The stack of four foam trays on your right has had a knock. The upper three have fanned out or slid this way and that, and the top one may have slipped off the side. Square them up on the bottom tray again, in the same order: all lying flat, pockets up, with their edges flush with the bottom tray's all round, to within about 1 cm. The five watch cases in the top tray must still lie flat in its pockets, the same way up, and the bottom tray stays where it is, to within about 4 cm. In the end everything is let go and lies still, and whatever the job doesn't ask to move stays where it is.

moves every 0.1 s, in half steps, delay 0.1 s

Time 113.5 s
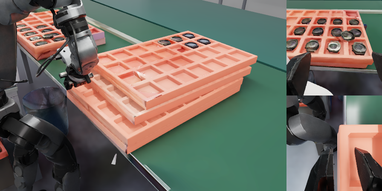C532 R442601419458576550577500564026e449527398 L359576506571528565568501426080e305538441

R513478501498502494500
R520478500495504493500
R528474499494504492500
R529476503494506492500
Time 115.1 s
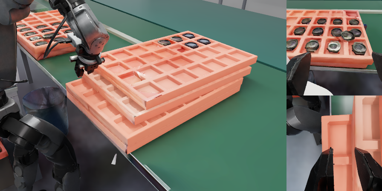C532 R453592418467583544580499560026e445518400 L359576506571528565568501426080e305538441

R528500503499504492500
R526500504499502494500
R526500504499502494500
R526500504499502494500
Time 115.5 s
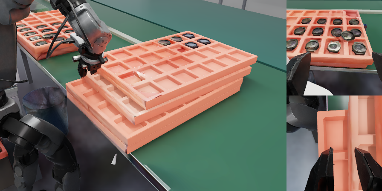C532 R456592418469584544580499560026e446519399 L359576506571528565568501426080e305538441

R524498505499504494500
R524498505499504494500
R522500506499502494500
R524504505499502494500
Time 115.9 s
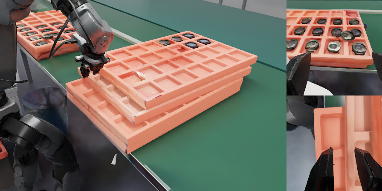C532 R458592418470585543581499559026e446519399 L359576506571528565568501426080e305538441

R521506504499502494500
R521504504499502494500
R521504504499502494500
R522504506
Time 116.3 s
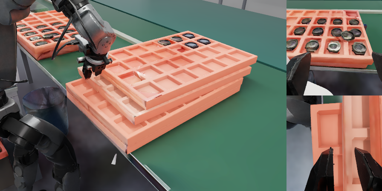C532 R459593418471586542581499559026e446520399 L359576506571528565568501426080e305538441

R519502505
R518498506502502495500
R513498505
R511498506
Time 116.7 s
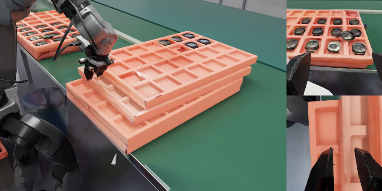C532 R460593418471586542581499559026e447521399 L359576506571528565568501426080e305538441

R511498506
R511498506
R511498504
R508498503
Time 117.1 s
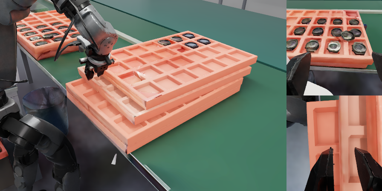C532 R461593418472586542581497559026e447521399 L359576506571528565568501426080e305538441

R505500502
hold
hold
hold
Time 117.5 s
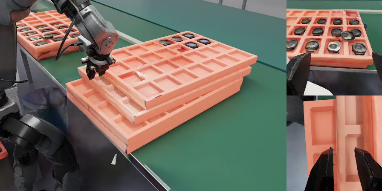C532 R462593418473586543581497558026e447521399 L359576506571528565568501426080e305538441

hold
R498504501
R498508501
R497510499
R497510497
R498510494
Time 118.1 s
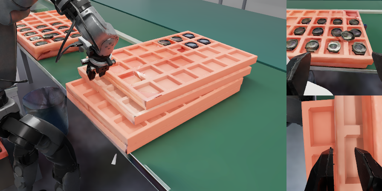C532 R462594419473586543582496558026e447522399 L359576506571528565568501426080e305538441

R496510495
R496510495
R495512493
R495512493
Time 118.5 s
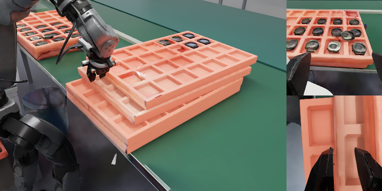C532 R462596419473586544581496558026e448523399 L359576506571528565568501426080e305538441

R495512493
R497512493
R495512493
R497508493
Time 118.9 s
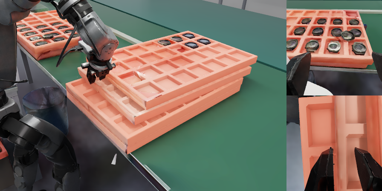C532 R462598419473586544581496558026e448524399 L359576506571528565568501426080e305538441

R495504493
R495502493
R496502495
R495502493
